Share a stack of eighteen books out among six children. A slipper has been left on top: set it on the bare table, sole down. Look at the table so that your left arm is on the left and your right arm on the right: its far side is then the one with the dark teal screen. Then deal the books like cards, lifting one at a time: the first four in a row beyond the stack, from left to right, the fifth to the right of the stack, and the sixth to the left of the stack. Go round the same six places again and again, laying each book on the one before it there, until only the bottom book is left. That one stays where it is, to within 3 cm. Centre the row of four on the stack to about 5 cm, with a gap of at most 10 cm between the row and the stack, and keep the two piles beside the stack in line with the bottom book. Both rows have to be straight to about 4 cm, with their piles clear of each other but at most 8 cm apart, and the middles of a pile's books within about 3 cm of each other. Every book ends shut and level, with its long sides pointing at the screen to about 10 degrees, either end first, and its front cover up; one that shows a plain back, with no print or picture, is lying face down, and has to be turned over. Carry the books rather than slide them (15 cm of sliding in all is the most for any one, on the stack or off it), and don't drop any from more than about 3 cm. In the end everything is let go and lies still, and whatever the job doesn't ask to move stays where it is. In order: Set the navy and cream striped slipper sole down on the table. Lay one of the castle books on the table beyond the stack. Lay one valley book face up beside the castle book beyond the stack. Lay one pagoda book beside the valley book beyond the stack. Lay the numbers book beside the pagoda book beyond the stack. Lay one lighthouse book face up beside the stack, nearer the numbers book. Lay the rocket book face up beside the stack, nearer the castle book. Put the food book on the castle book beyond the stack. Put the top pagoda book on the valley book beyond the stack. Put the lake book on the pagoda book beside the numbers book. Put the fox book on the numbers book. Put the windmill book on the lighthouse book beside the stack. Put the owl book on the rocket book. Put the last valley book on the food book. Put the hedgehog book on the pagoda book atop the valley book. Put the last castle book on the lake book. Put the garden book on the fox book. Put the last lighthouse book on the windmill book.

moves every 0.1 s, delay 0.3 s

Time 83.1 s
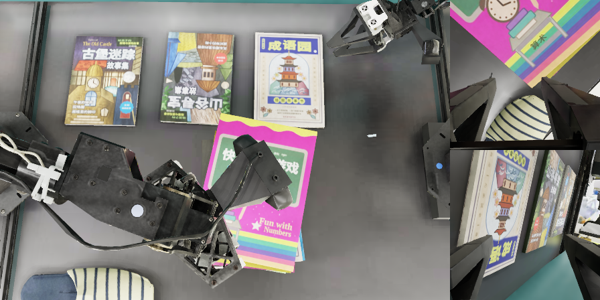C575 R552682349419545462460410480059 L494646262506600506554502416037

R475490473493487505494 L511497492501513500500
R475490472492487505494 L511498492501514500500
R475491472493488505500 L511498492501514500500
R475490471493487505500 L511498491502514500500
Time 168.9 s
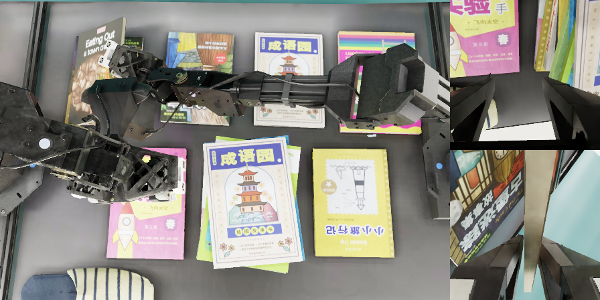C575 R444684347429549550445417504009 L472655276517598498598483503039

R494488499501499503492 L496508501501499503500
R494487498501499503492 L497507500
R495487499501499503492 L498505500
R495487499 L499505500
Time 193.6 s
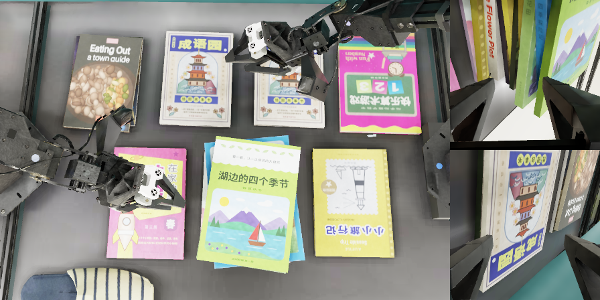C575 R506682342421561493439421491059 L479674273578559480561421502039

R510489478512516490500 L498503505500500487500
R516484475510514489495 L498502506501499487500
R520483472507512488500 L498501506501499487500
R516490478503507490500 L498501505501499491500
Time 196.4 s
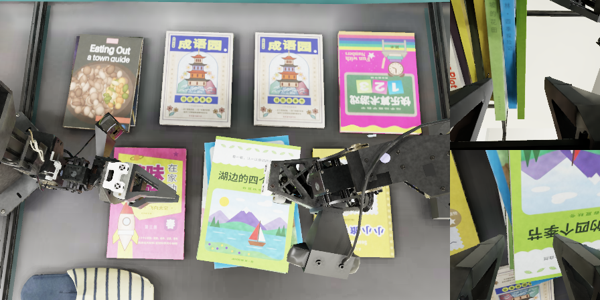C575 R528664276483598502403483517040 L479676277598501481502400504042

R505515495501498495500 L505501502501499498500
R506515495502498495500 L506500502
R506516494502498495500 L505500502
R506514496502498496500 L503499503
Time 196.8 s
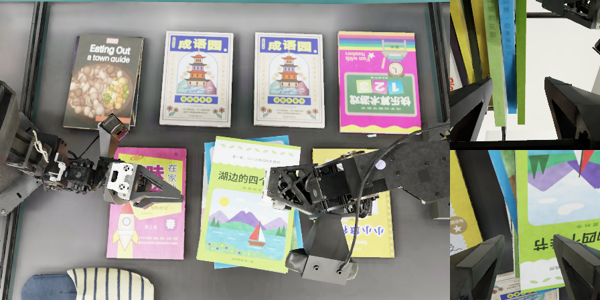C575 R528666274485599501403485517040 L481676277598500482501400504042

R506513498502498496500 L501499503
R506511500502498496500 L501500504
R506511500502498496500 L501499504
R506511500502498496500 L500500503
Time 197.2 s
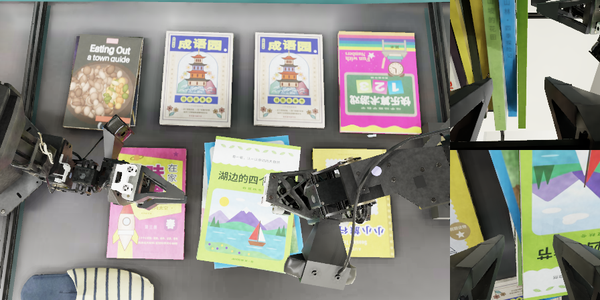C575 R528668273486599501402486517040 L482676277598499482499400504042

R505510501502498496500 L500499503
R504507500502498497500
R503505499
R502502499
hold
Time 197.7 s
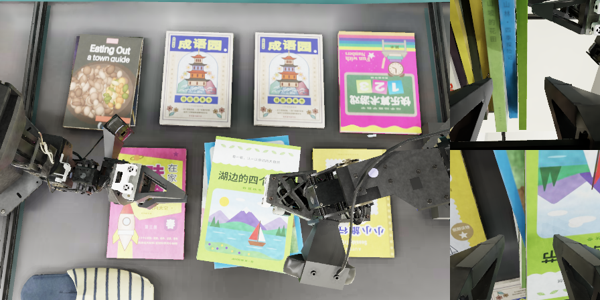C575 R529670273488599502402488517040 L482676277598499482499400503042

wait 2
R499504501
R499506500
R498505500
R498504500
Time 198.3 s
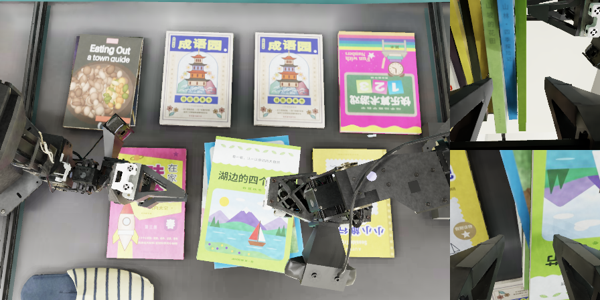C575 R530671273490599503402489516040 L482676277598498483499400503042

R499503500
R499504501
R499504501
R499504501
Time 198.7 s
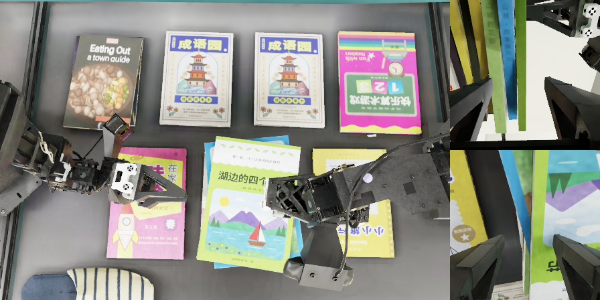C575 R530673272490599503402490515040 L482676277598498483499400503042

R499504501
R500505501
R500500500
R500500500
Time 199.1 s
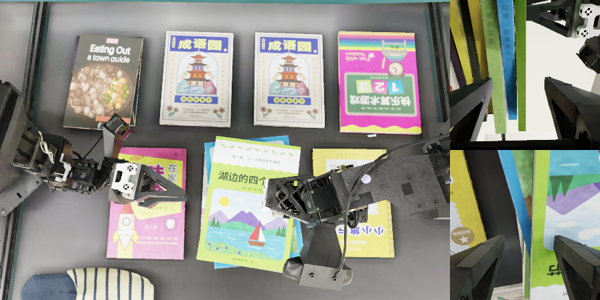C575 R530674272490599503402489515040 L482676277598498483499400503042

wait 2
R493500501
R487500502
R482499503
R478499504
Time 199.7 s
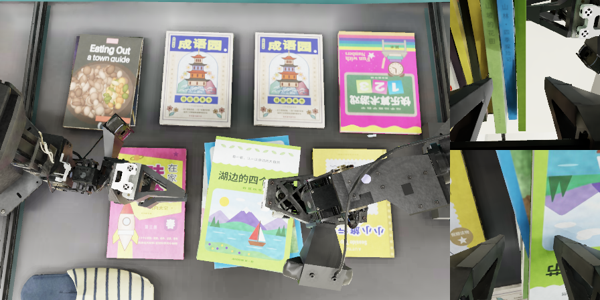C575 R529674272489599503402489515040 L482676277598498483499400503042

R475499506
R470498507
R470499508
R473499508
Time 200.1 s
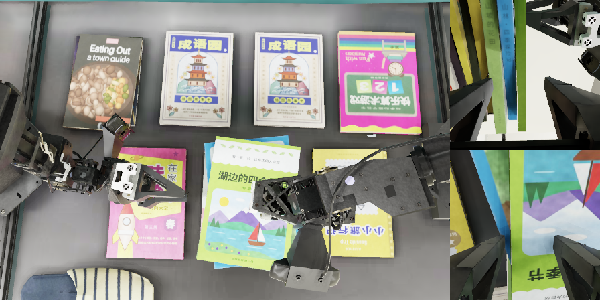C575 R524674272490599503401490514040 L482676277598498483499400503042

R477499509
R485499507
R487499507
R487498507
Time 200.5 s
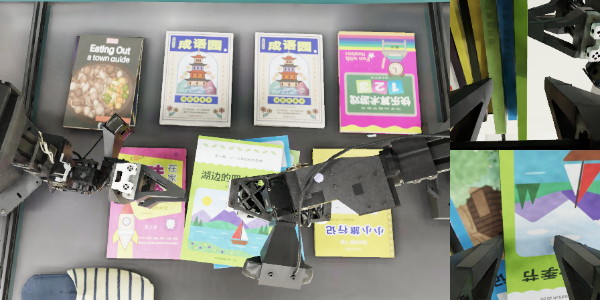C575 R516674273490599503401490514040 L482676277598498483499400503042

R487498507
R487498507
R488498507
R488499507
